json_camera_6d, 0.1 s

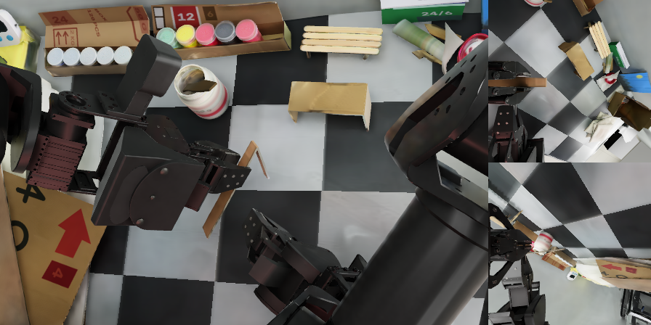R 14 74 759, -44 -52 74, -75 -25 -62, 0. L -14 8 767, 79 12 60, 43 59 -68, 16. Camera 852, -29 -26 -92
{"right": {"position": [0.014, 0.074, 0.759], "rotation": [-0.500, 0.820, 0.279, -0.748, -0.246, -0.616], "gripper": 0.000}, "left": {"position": [-0.014, 0.008, 0.767], "rotation": [0.433, -0.797, -0.422, 0.427, 0.594, -0.682], "gripper": 0.016}}

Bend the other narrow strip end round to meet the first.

{"right": {"position": [-0.011, 0.084, 0.759], "rotation": [-0.517, 0.816, 0.259, -0.726, -0.257, -0.638], "gripper": 0.000}, "left": {"position": [-0.014, 0.009, 0.767], "rotation": [0.432, -0.797, -0.422, 0.427, 0.592, -0.683], "gripper": 0.000}}
